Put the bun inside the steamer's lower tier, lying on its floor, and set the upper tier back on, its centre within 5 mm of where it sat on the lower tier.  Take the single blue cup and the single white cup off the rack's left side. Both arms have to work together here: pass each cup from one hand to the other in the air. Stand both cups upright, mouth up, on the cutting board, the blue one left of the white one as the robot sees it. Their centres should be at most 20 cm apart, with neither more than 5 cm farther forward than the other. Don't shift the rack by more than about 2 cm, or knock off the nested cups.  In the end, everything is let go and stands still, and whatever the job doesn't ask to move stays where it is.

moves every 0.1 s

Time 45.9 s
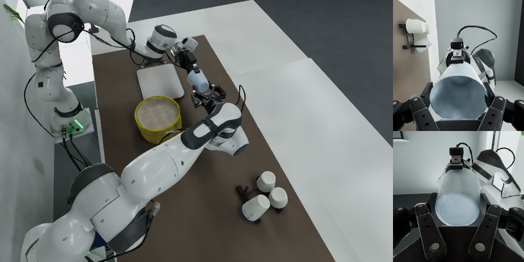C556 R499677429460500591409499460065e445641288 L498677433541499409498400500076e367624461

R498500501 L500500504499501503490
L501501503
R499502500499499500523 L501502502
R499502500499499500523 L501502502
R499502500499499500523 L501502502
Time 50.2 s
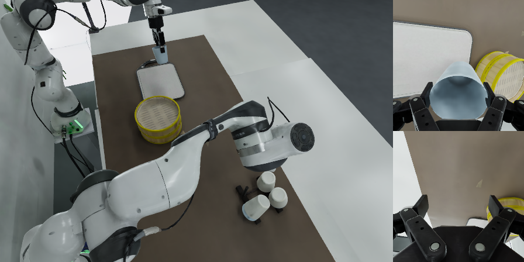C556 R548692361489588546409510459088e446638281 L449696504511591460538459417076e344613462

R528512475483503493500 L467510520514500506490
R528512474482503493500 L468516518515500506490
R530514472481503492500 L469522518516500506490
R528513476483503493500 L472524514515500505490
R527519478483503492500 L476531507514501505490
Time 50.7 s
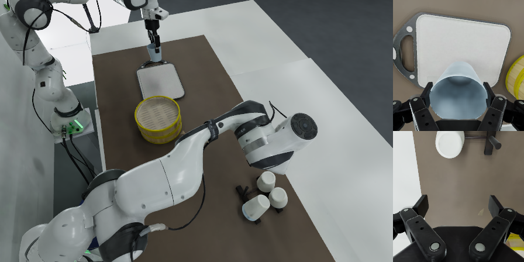C556 R559696348500597524410511458088e449644285 L438704517500599483542485410076e341612461

R527525479483504492500 L479537503514501505490
R525527480483504492500 L482539500514501505490
R523533487487503493500 L486542495510501503490
R520534493491503494500 L490540492506501501490
R517534496494503495500 L492538492503501500490
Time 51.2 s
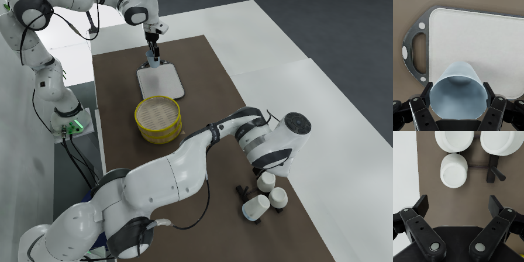C556 R566707342507599509410510457088e451649288 L434718519494600497542500409076e342612461

R514531496495503496500 L493534494
R510524496496503497500 L495527495
R506519497497503498500 L496523495
R505516499497503498500 L497520495
R504514500498502498500 L497518495
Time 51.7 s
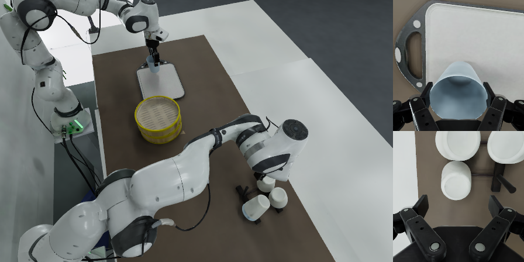C556 R569714340509599507410511457088e453651289 L434726519494600498541501409076e344613461

R503514500498502498500 L497516495
R503514500498502498500 L497515495
R503514501498502498500 L497515494
R503514501498502498500 L497515494
R503512501498502498500 L497513494
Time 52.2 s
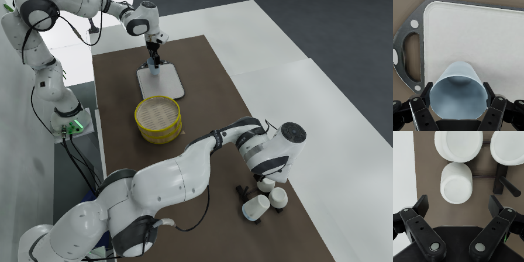C556 R569718341509599507410511457088e453652289 L433730520494600498541501409076e345614462

R502509500498502499500 L497510494
R502506500498502499500 L497508494
R502505500498502498500 L497506494
R502504500498502498500 L497506494
R502504500498502498500 L497506494
R502504500498502499500 L497506494
R502504500498502499500 L497506494
R502504500498502499500 L497506494
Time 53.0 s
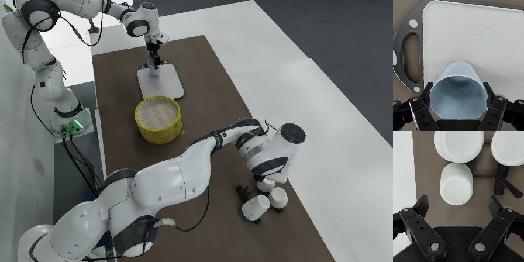C556 R569719341509599507410511457088e453652289 L433732520494600499541501409076e346614462

R502504500498502499500 L498504494
R502504500498502499500 L498502494
R502504500498502499500 L499499496
R502502501 L500498497
R502501501 L500498498
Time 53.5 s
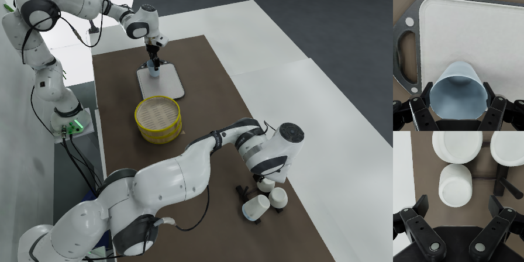C556 R569720340509599505410510458088e453652289 L433733519494600499541501409076e346614462

R502499501 L500498498
R503499500 L499498498
R503499500 L499498498
R503499500 L499498498
R502499501 L499497498
R502499501 L500497498
R502499501 L500497498
R502499500 L500497498
R502499500 L500497498
R502499500 L499497498
R502499501 L499497498
R502499501 L499497498
R503509501 L499500498
R505519502 L499502499
R506527502 L499504499
R506533502 L499505499
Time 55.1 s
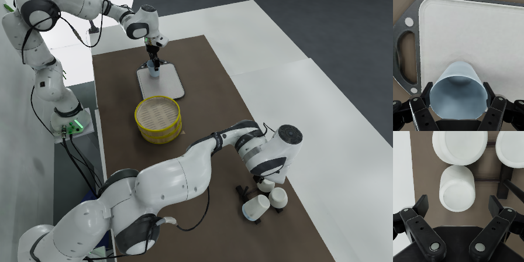C556 R570725341510599504410511459088e454654290 L433733519494600499541501409076e346614462

R505530502 L500506500
R503526502 L500507500
R501515501501500500460 L500506500500500500514
R500506501501500500460 L501505500500500500513
R499500500501500500460 L501504501500500500513
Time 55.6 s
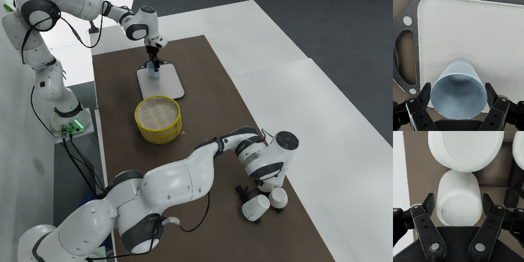C556 R572733341510599504410511458069e455658291 L433735518494600499541502409085e346614462

R498498500501500500460 L501504501500500501507
R498498500501500500460 L501504501
R497498500501500500460 L501504501
R497498500501500500460 L501504501
R497498499 L500504501
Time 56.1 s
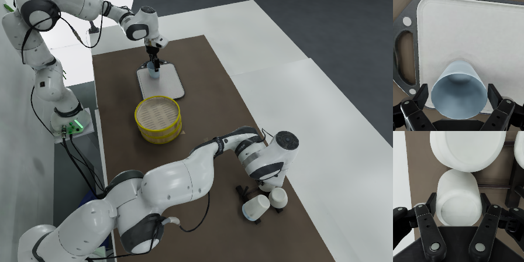C556 R573733342511599504410512459065e455658291 L433735518494600499541502409088e346614462

R496499499 L500504502
R496499499 L500504502
R496499499 L500504502
R494487498 L501490502
R492474497 L501477502
R488453496 L502456501496499499500
R484435494 L501438499492499498500
R479422491 L503431492486499494500
R477417490 L505433486480500491500
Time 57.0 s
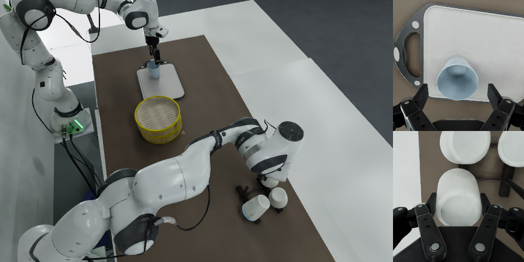C556 R571716341513599505410514459065e453653289 L435720518497600492543494410088e342613461

R473420496506500506490 L508442478476501489500
R471425503511499509490 L511451473475502488500
R469443515516499511490 L514462470477502489500
R468458527521498512490 L515470468479502489500
R469471531521498512490 L514476470482502491500
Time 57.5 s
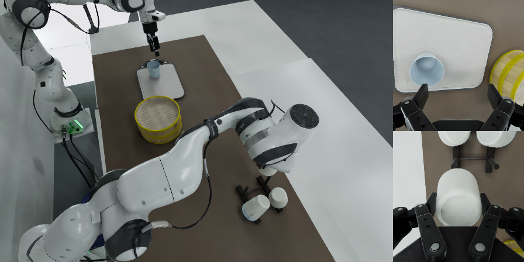C556 R563693342507599514409512460065e451647286 L439705509510594468542467415088e339612461

R466480536521498512490 L514478469482502491500
R463484540521497512490 L514478469482502490500
R462486540520497512490 L514479471482503490500
R459487541521498513490 L514478472482503490500
R459486542522498512490 L515478471482502490500
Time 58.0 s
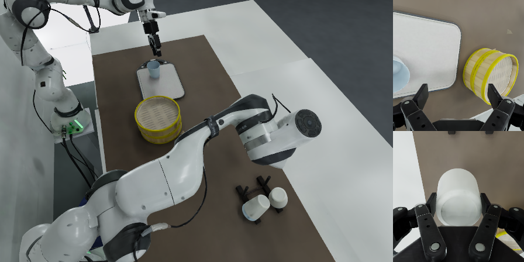C556 R555690355495594534409509460065e450645285 L445700497519584450538446425088e339612461

R461486539521498511490 L515479473483502491500
R459485539521498511490 L516480472482502490500
R458485539522498511490 L517480471482502490500
R459485537521498511490 L516482473482502490500
R459485537521497510490 L516483473482502490500
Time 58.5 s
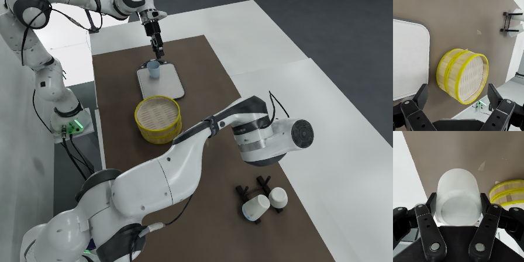C556 R543688372483582555407506462065e447641283 L452692485528569433532427439088e340612461

R459484538522497510490 L516483471482502489500
R461484536521497509490 L515483472483502489500
R461483536522497509490 L515482471482502489500
R460483537522497509490 L516481469482502489500
R462482535521498508490 L515481470483502489500
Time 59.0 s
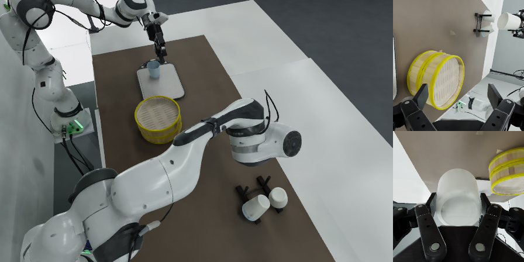C556 R533687386473566570408503462065e445638283 L457687475534550421525414456088e342613462

R461482536521498508490 L516482469483502489500
R461481536522498508490 L517481468482502488500
R463481534521498508490 L516482470483501489500
R463482534521499508490 L517484469483501489500
R463481535521499508490 L517484468482501488500
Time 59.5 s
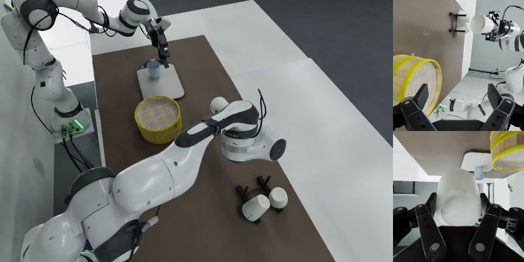C556 R523685399465548581408501460065e444638283 L463683465538532413517405472088e344613462

R465481533521500508490 L517485469483501488500
R466481534521500508490 L518486468483501488500
R466482535522500509490 L520487467483501488500
R469482533521500508490 L520487468483500488500
R472484533520500508490 L521490467487500490500
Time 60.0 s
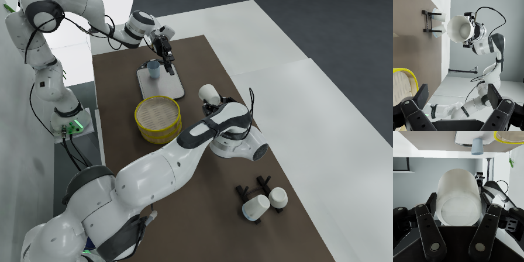C556 R509683414460524588409499459065e444638285 L470679451541509409507400494088e350615462

R476484531519501507490 L521491468491500492500
R479484528518501506490 L519491471494500493500
R483484524516501505490 L518491476496500494500
R488484517513501504490 L515492485498499495500
R491484514510502503490 L515493489499499495500
